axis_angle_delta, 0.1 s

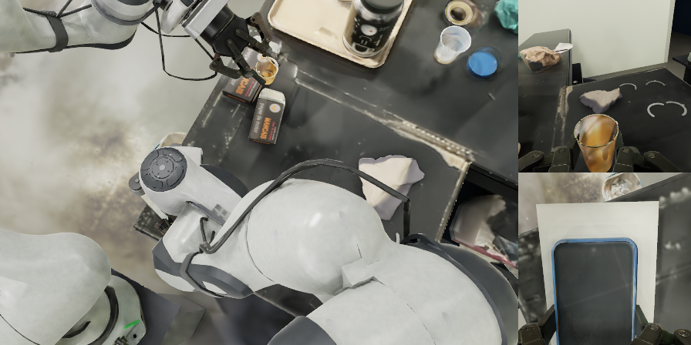R 253 190 9, 0 0 -100, 95 -33 0, 78. L 546 168 176, -15 -91 -40, -97 21 -10, 39. Camera 159 -15 1009, 23 12 -97, 46 -89 0

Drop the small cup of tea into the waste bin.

right gripper: 8.8
left position: 0.0 0.0 0.0; gripper: 3.9
